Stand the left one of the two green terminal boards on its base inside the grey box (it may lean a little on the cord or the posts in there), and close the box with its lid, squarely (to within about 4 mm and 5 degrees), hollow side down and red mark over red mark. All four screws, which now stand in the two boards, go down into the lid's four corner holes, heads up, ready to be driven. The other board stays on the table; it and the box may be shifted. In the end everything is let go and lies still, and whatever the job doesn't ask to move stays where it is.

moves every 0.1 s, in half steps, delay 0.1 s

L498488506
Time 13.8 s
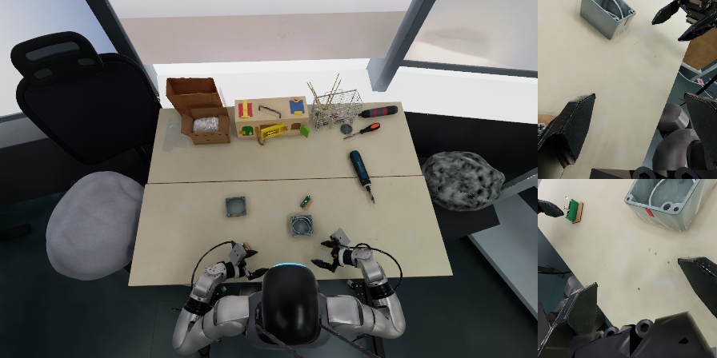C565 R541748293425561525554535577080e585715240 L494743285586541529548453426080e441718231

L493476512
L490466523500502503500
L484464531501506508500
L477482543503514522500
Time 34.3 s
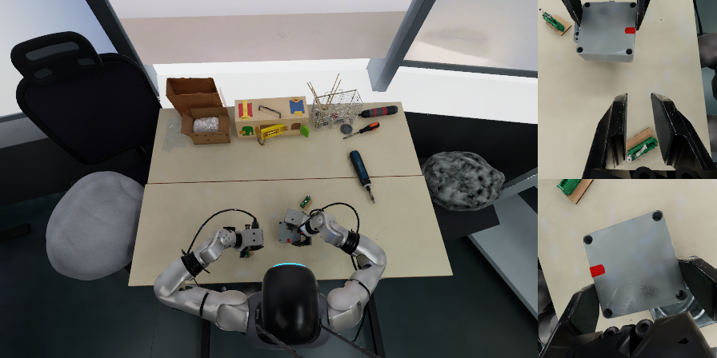C565 R519742309449586502503500600075e575704282 L494733297564577503498506400021e433695264

R504502495 L444526494517558566500
R504502495 L450524496525562562500
R504502495 L454522497528566559500
R501502496 L457518500526560555500
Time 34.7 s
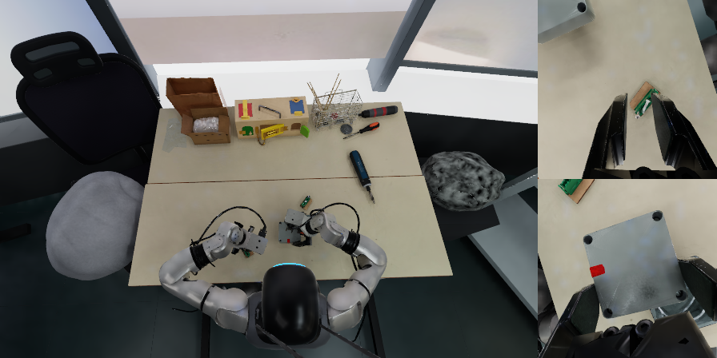C565 R519742309448586502503500600075e575704282 L485737295529596494458507410021e436692271

L463514502523554548500
L472512504519542537500
L478514503517534531500e509478512
L485530503513522520500e509486512
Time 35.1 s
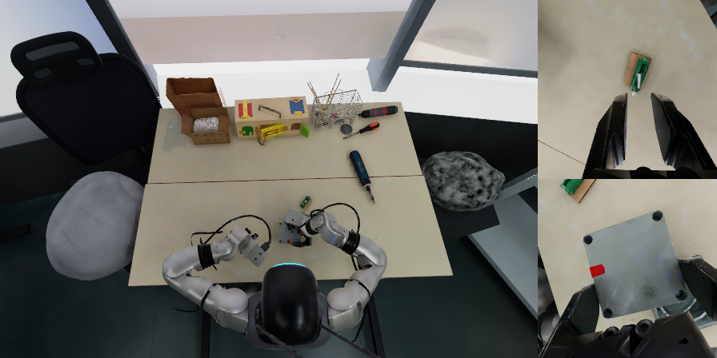C565 R519742308448586501503501600075e575704282 L479739295501600502430502429021e438691274

L489548501506512512500
L493552499501504506500
L498538506
L498520509
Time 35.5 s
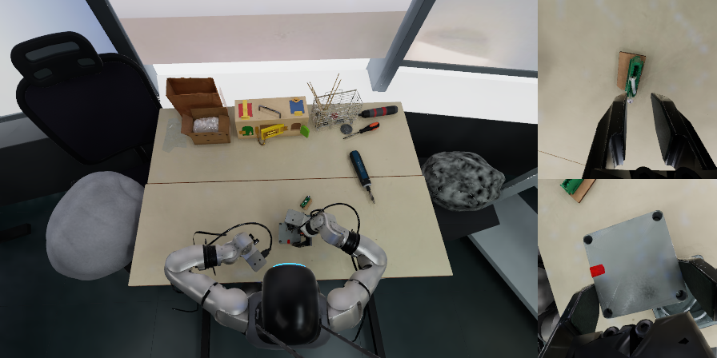C565 R519742308448586501503501600075e575704282 L477747294494600504424498435021e439691276

L498508509
L499500507
L501500506
L501500506
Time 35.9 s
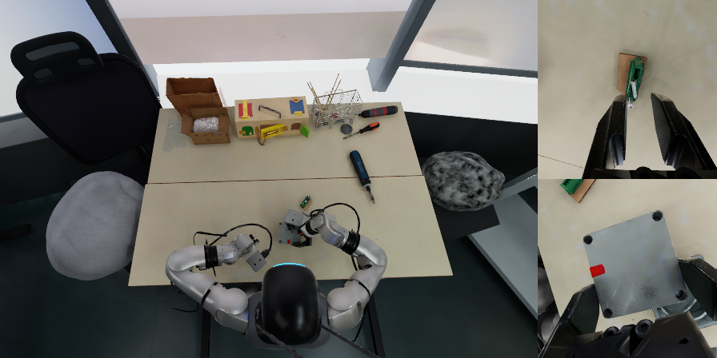C565 R519742308448586501503501600075e575704282 L477748294494600505424498435021e439692276

L501498506
L499498504
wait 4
L501504506501488498488
L501508508501476498488
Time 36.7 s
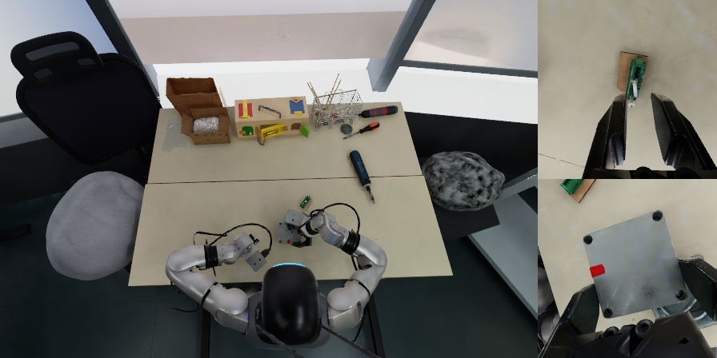C565 R519742308448586501503501600075e575704282 L477749295494600506425499434019e439692276

L501514506500480500493
L499516502500490500500
L498514499
L500514497e505494506
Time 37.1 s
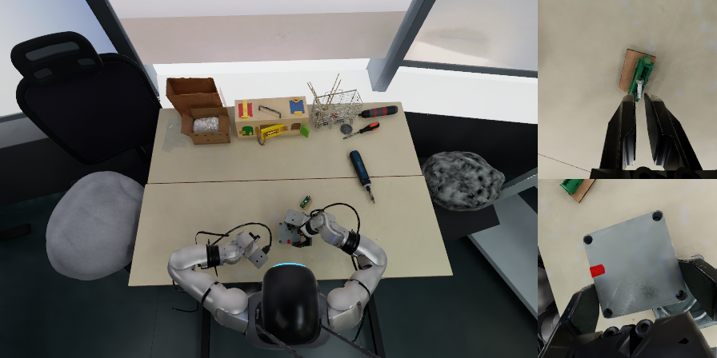C565 R519742308448586501503501600075e575704282 L477750296494600506431500427009e440694277

L501514498e505492509
L499512494
L497512490
L499504494
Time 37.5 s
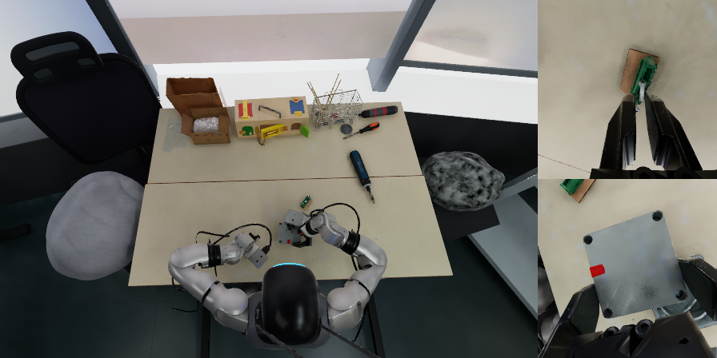C565 R519742308448586501503501600075e575704282 L477752297494600507431501428009e440693278

L501502496
L499502494
L499502494
L501502496
hold
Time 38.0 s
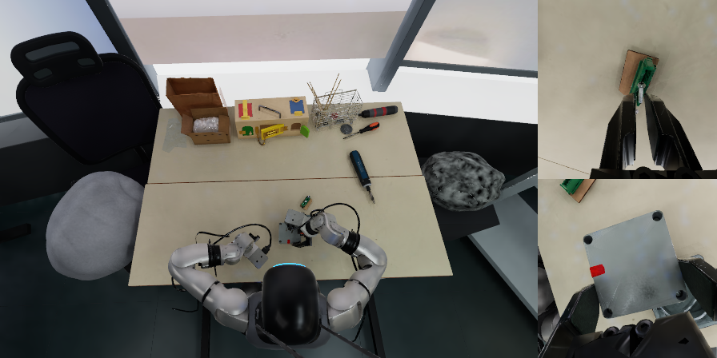C565 R519742308448586501503501600075e575704282 L477753296493600507431500427009e440693278

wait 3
L501502498
L500506497
L500508497
L501508498
L500508500
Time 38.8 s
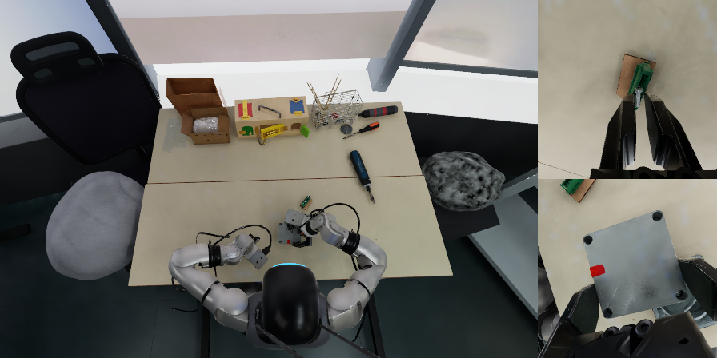C565 R519742308448586501503501600075e575704282 L477753295493600505431499427009e441694278

L499508502
L498510503
L500510503
L500506503
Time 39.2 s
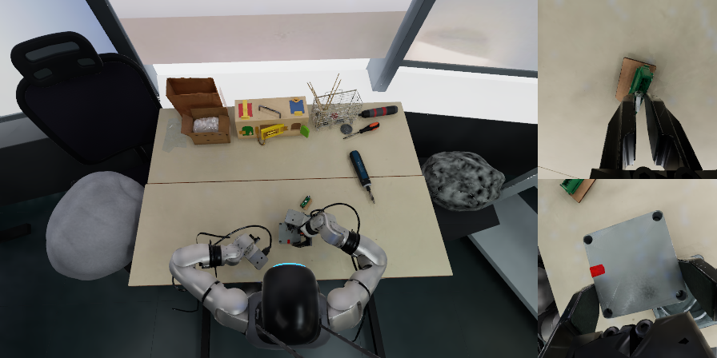C565 R519742308448586501503501600075e575704282 L477754295493600505431499427009e441694278

L500500500
hold
L500498500
hold
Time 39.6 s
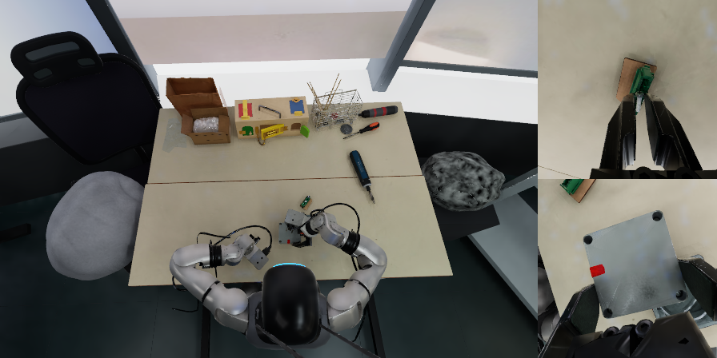C565 R519742308448586501503501600075e575704282 L478754295493600505431499427009e441694279

hold
hold
L496500505
L495498506
L495500506
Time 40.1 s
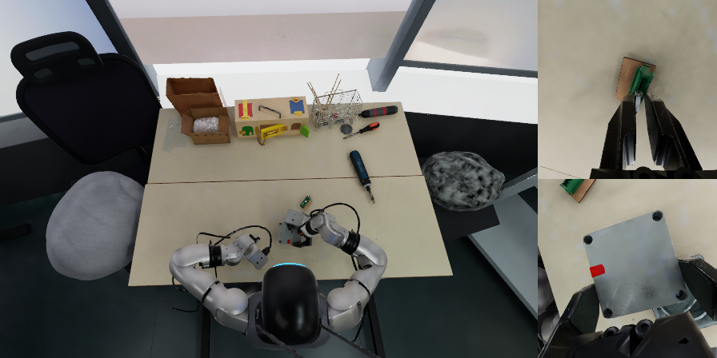C565 R519742308448586501503501600075e575704282 L477754295493600505431499427009e441694278

L499500504
hold
hold
hold
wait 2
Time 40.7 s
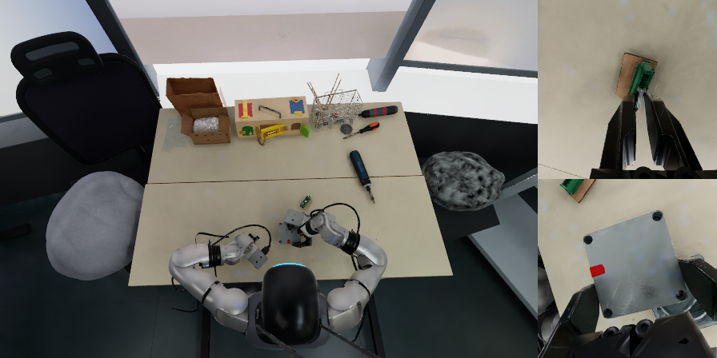C565 R519742308448586501503501600075e575704282 L477754296493600506431500427009e440694278

hold
hold
L500500500500500500491
L500500500500500500491
hold
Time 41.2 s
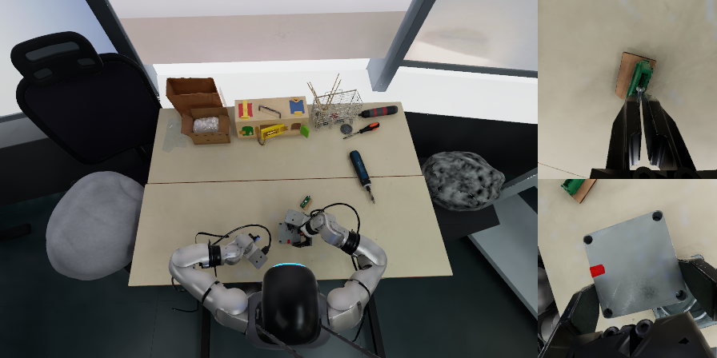C565 R519742308448586501503501600075e575704282 L477754296493600506432500427003e440694278

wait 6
L500488500
L500474500
L501450498
L501434496
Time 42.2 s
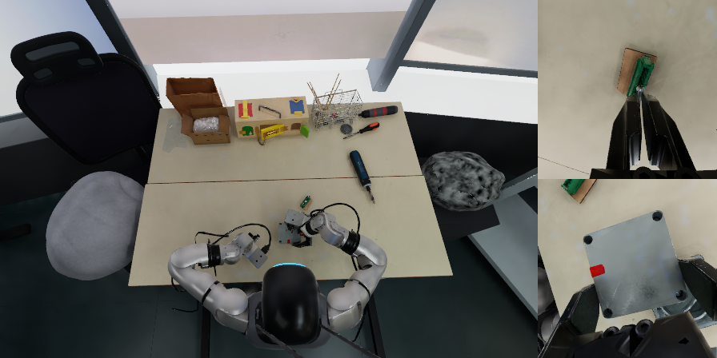C565 R519742308448586501503501600075e575704282 L477750297493600507432501427003e440692278

L505434496496496495498
L511444496491492488498
L521460496484480472498
L528470496479470461498e487480480
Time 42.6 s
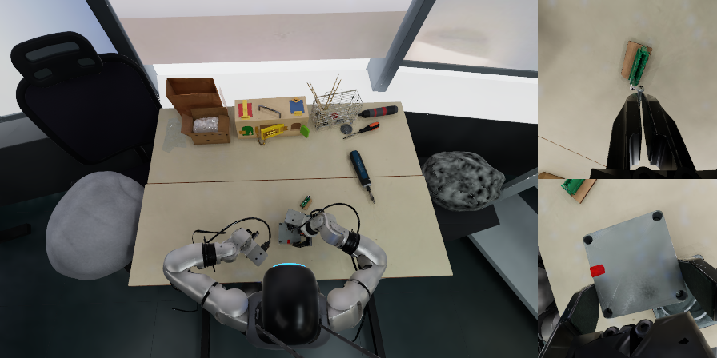C565 R519742308448586501503501600075e575704282 L478741296498600504434502425003e439687276

L540472498473456446498e485486473
L548468497468450437498
L553466500464446429498
L555462504466444426498
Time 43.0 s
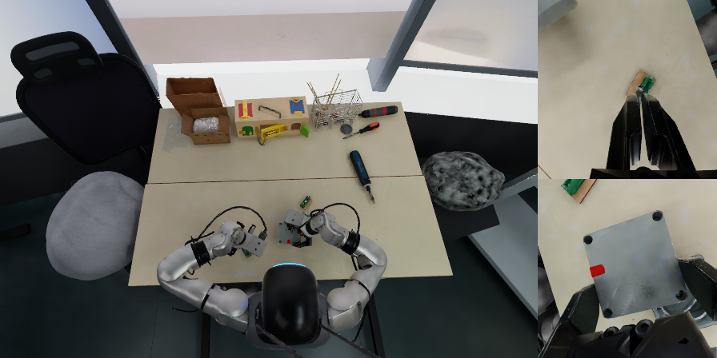C565 R519742308448586501503501600075e575704282 L484737295530595491457504410003e436686271

L558466507479446423498
L559472508490446421498
L563476511501446420498
L564476512508446418498
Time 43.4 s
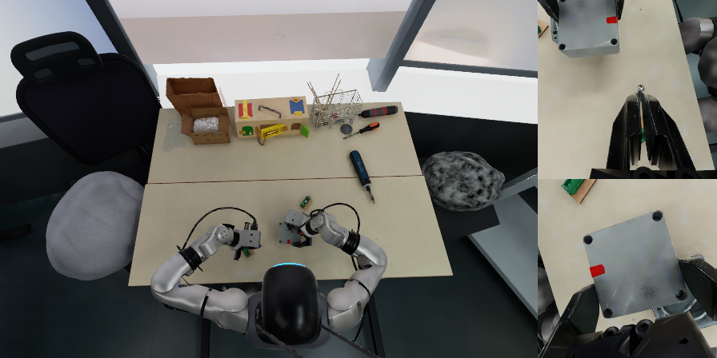C565 R519742308448586501503501600075e575704282 L493734295570571497493503400003e433687264

L560476511512450423498
L551478509509454429498
L542482507508464443498
L531488506507472458498
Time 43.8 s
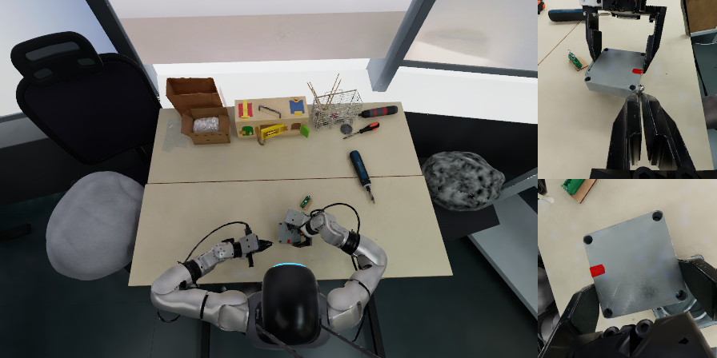C565 R519742308448586501503501600075e575704282 L503731297591533525525502403003e432694260

L527504508507482475498
L529516508504488485498e511558499
L525522507501494496498e513550500
L518522509
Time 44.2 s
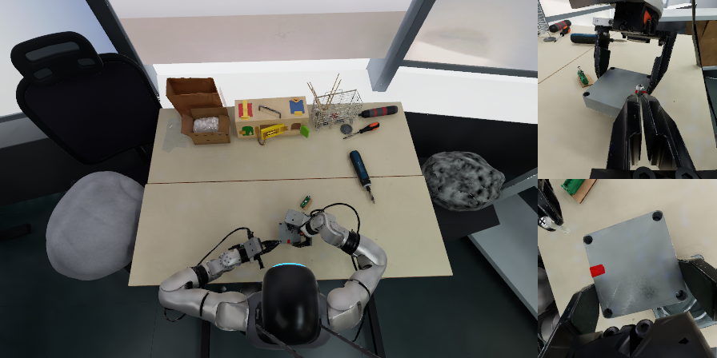C565 R519742308448586501503501600075e575704282 L509732298592517536536499407003e433703260

L509512507
L504508501
hold
hold
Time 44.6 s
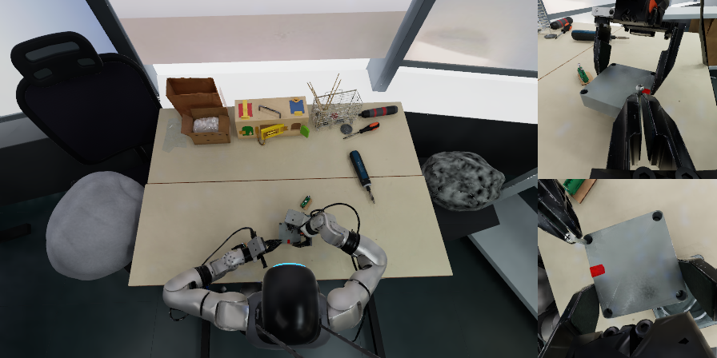C565 R519742308448586501503501600075e575704282 L510735299591518537538500407003e434707260

hold
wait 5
L496502502
L494502505
L494502505
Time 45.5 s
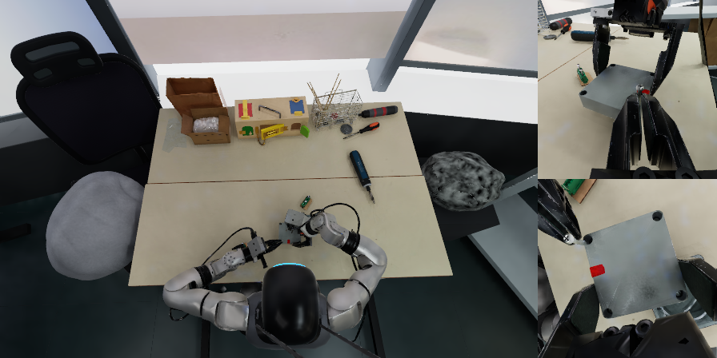C565 R519742308448586501503501600075e575704282 L510735299591518537537500407003e434707260

L495500504
L498500503
hold
hold
hold
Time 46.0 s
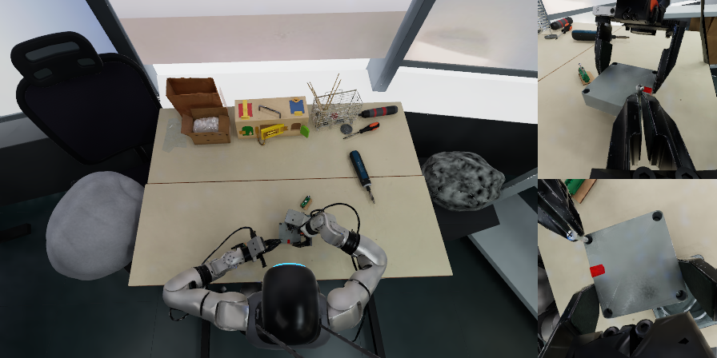C565 R519742308448586501503501600075e575704282 L510735300591518537537500407003e434707260

hold
L497504500
L497508500500500497498
L498512499
L500514497
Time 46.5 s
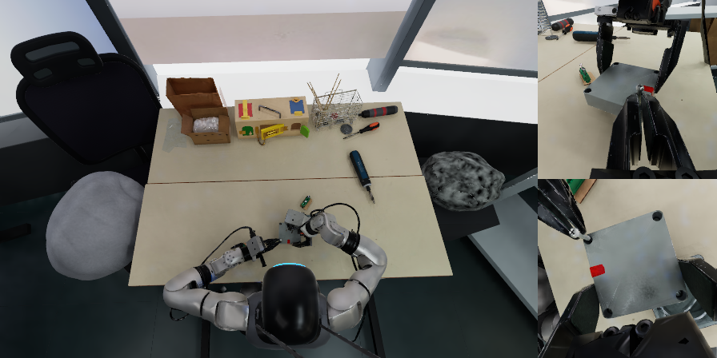C565 R519742308448586501503501600075e575704282 L510735300591517537537500407003e434708260

L500514497
L500516497
L498514496
L499514494
